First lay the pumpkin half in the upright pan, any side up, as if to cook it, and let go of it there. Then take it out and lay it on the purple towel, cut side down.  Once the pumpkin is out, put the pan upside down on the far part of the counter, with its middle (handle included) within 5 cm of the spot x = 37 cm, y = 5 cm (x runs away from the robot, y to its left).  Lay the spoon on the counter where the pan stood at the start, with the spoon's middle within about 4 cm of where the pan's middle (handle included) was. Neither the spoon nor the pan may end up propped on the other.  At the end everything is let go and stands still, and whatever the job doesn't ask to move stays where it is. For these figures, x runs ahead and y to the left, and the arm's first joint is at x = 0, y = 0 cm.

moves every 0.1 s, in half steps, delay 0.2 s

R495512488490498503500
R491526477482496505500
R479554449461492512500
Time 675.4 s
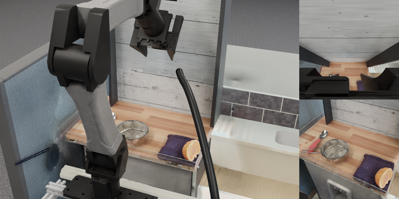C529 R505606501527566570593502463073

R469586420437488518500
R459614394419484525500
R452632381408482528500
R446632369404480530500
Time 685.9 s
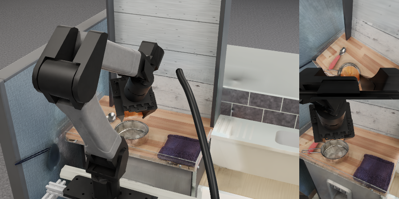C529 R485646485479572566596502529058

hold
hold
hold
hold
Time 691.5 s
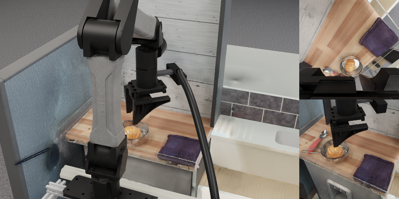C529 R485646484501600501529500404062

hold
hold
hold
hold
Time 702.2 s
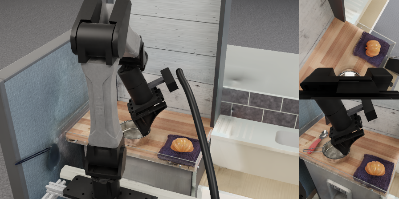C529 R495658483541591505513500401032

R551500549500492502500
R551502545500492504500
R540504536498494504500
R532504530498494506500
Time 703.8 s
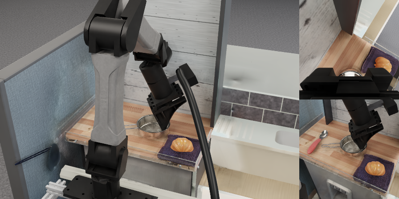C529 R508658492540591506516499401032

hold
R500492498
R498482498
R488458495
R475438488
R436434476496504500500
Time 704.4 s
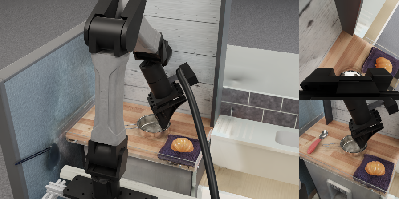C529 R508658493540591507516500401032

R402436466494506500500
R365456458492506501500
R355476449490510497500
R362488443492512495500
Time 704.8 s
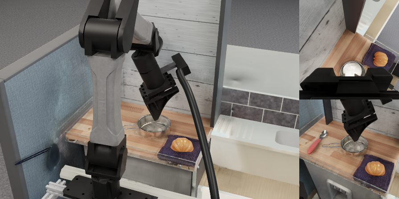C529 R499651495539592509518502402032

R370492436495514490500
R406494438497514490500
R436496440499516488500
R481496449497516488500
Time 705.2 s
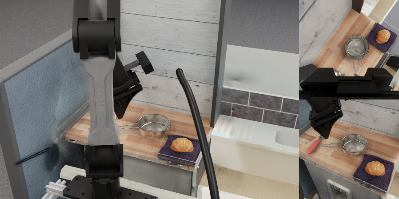C529 R474649492537592509522501402032

R505494458497514488500
R516494463497510488500
R516494465497506488500
R516494465497506488500
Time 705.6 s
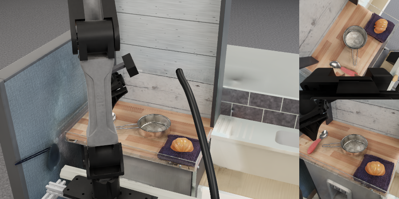C529 R467649490538592508518502402032

R516494465495504488500
R512494471497502490500
R507496482498500494500
R503500490
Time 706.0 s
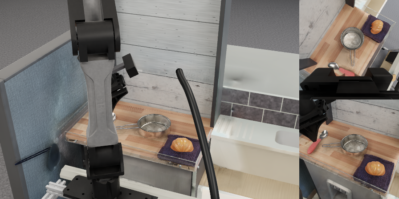C529 R468649488541591507516501401032

hold
hold
hold
hold
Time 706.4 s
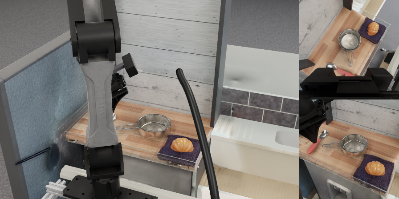C529 R469648486543590507515500401032

R504510500
R512518501
R522534501
R531544510502496502500
R531546522506496502500
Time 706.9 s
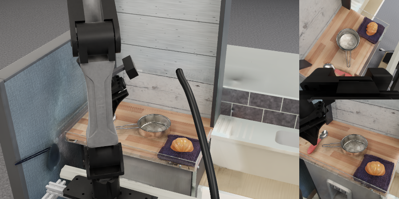C529 R469650484543590504515497401032

R526544530508496503500
R514534533508494503500
R510528531508496501500
R506522526504496502500
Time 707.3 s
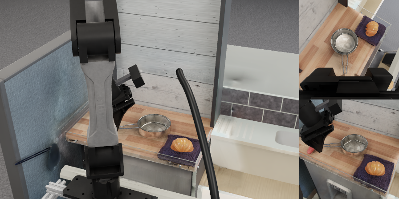C529 R474655482543590504515497401032

R505518522
R507516518502498502495
R507516516500498502495
R507516516500498502495
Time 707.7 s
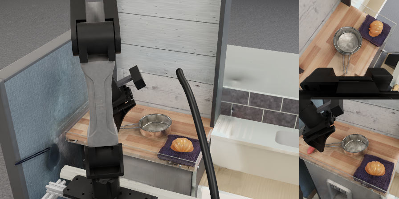C529 R474657484543590506516499401031

R505514512500498502495
R501508508500498502495
R498502504502500502495
R496502500500500502495
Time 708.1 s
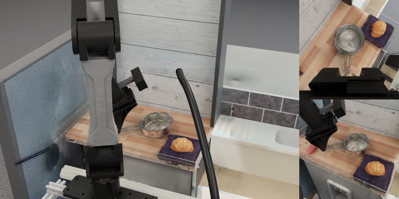C529 R475658485543590506517499401018

R498502498500500502495
R498502496498500502495
R498500496498500500495
hold
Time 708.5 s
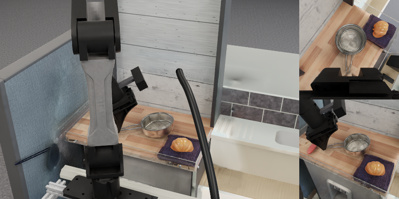C529 R475659486543590507517500402007

R498500498
R498500498498500500495
R498500498498502502495
hold
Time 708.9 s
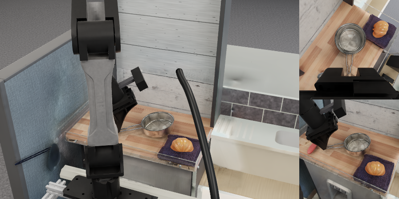C529 R475659486543590507518500402004

R498498498
R498498498
hold
hold
hold
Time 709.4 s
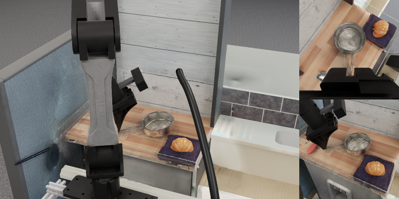C529 R475659486542590507518499402000

hold
hold
R500496502
R500496504
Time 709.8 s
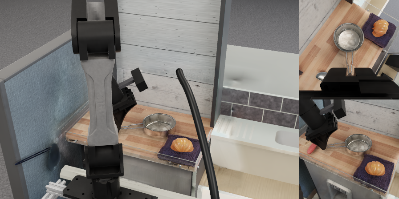C529 R475659485542591506518499402000

R500496504
R500496506
R500496506
R500498506
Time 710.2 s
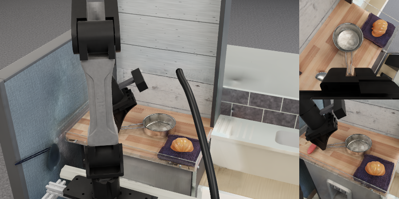C529 R475659485542591505517498401000

R500498504
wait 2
R500500502502498498532
R500500500502498498532
R500500500502500498524
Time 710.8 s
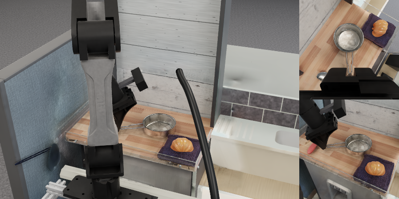C529 R475659486542591506517499401004

hold
hold
hold
hold
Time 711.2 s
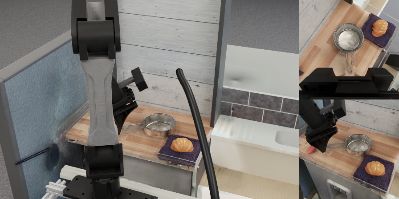C529 R475659486542591506517499401033

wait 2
R508500501500498498500
R512500501
R522498505500494500500
R530498506500492500500
R531498508502492500500
R525498508502490500500
R512498505502490500500
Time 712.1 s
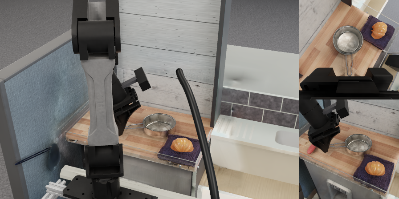C529 R477659486542591505516498401032

R506498504502492500500
R504498502502494500495
R502498502502494500495
R502498502502494500495
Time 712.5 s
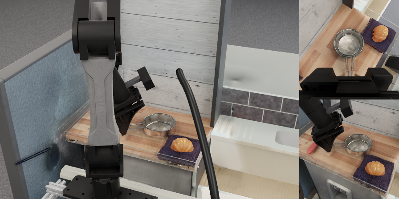C529 R479659486542591506518498402031

R502498502502496500495
R502498502502496500495
R502498502502498500495
R502498502502498500495
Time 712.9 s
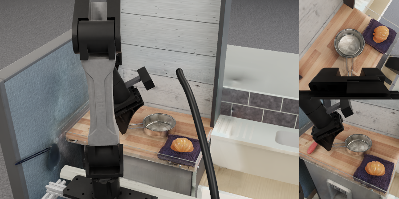C529 R479659486542591507520498402018

R502500500500500500495
R502500500500500500495
R500500500500502500495
R500500500500502500495
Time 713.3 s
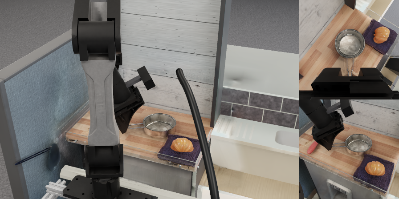C529 R480659487542590508521499402013

R500500500500500500509
hold
hold
hold
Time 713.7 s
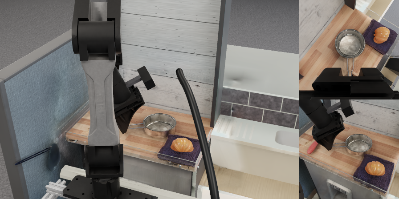C529 R480659487542590508521499402013

R498490500
R498482500
R498460500
R498438500
R508418501
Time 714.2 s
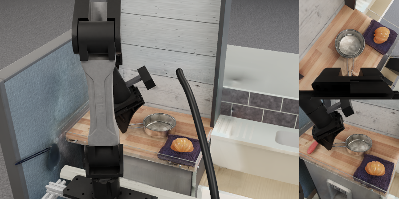C529 R480658487542590508521499402013

R516406505
R534406500
R546410493492500501500
R558414492490498501500
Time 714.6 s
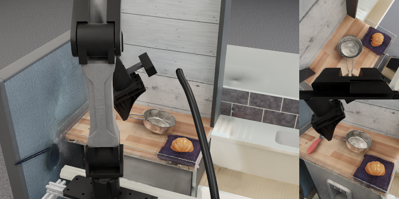C529 R481647490542590511519503402013

R564416494488494503500
R552432493488492503500
R538450492488490505500
R511480487486490507500
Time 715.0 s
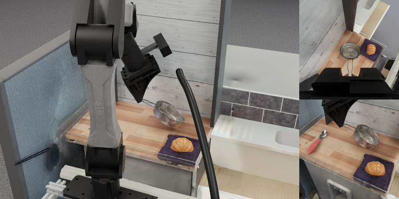C529 R493634492544589511516504401013

R497494486486490507500
R489500489488492507500
R488500493491494509500
R488500497493496508500
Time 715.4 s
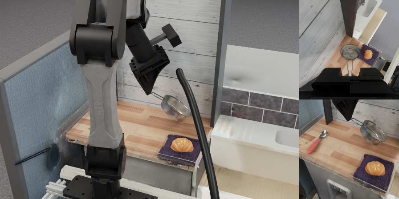C529 R497630491545589510518502402013

R488500497493496508500
R490502499494498506500
R494504498494498504500
R496504498
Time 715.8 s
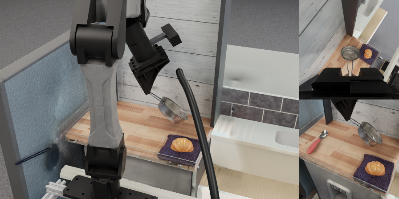C529 R496629491543590510520501402013

hold
hold
hold
hold
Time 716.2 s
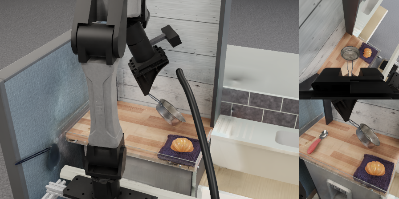C529 R496630490541591507520499402013

R500496504508506503500
R500490506515512509500
R499482512527524522500
R499470520540534534500
R498462528551542543500
R492458537557544549500
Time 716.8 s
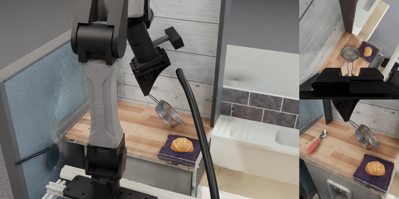C529 R496630490535593508515503401013

R487464543556542555500
R483472545554540559500
R479478543548540565500
R479476541546538567500
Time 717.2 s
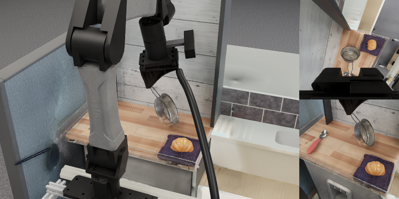C529 R497625493517596522489524404013

R476474540542538569500
R478472537540536570500
R478474535537536572500
R480478533533534574500
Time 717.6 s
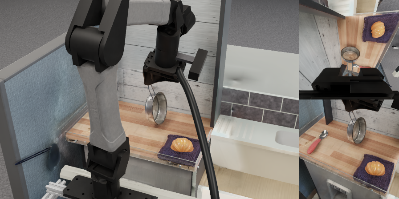C529 R496624497493593537461531414013

R486486533529534578500
R490494535523532581500
R498512536519530581500
R504522538519528577500
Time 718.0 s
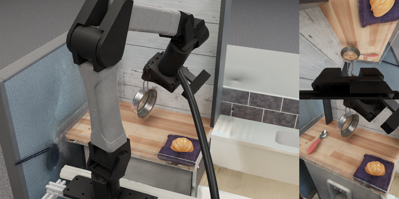C529 R494621500470581551436523426013

R512536527516522559500
R519544515513516541500
R530544492503510516500
R536550470492506497500
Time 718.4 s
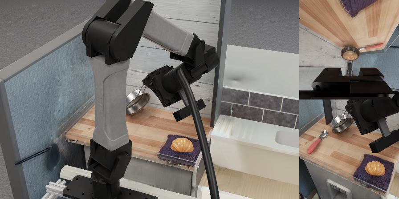C529 R494627504452565559423500437013

R539570451475502480500
R538590439460500468500
R534612436445498459500
R534624436435498454500
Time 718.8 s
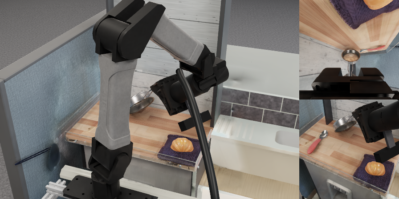C529 R500631501453565560420498440013

R530626442433498452500
R527624446433500452500
R519612457439500458500
R516600467447502461500
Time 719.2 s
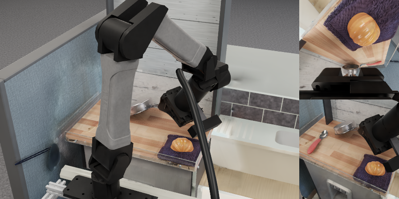C529 R505644494467585542420499440013

R516582473460506468500
R516566475468506474500
R515548479479508481500
R513536485485506487500
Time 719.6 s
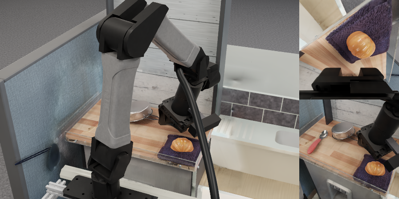C529 R506655491479595522422498438013

R509530487489506489500
R505528490491504491500
R505526490491504491500
R503526492494504492500
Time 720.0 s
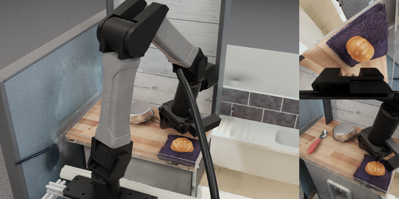C529 R507657490483597518421498439013

R503520492494504494500
R504514496496502496500
R504506500
R502504500
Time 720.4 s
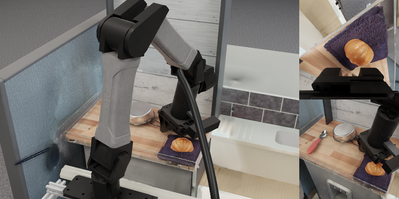C529 R508659489486598516420498440013

hold
hold
hold
hold
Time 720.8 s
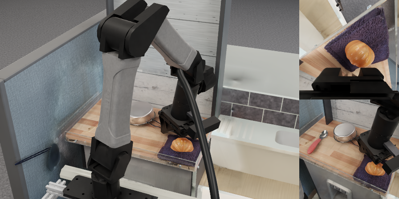C529 R508660489487598515420498440013

R498498500500500500522
R498498500500500500522
R496498500500500502513
R496498500
